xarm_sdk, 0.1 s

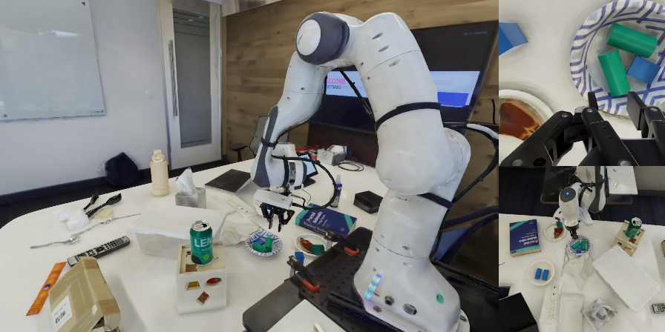R 430 -89 101, 0 3 -100, 94 34 1, 35. Camera -100 559 650, 69 -64 -34, -67 -74 4
arm.set_servo_cartesian([430.4, -88.6, 100.9, 179.7, -1.5, 109.7])
arm.set_gripper_position(337)

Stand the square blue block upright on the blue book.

arm.set_servo_cartesian([397.5, -84.6, 115.0, 180.1, -0.4, 95.2])
arm.set_gripper_position(339)
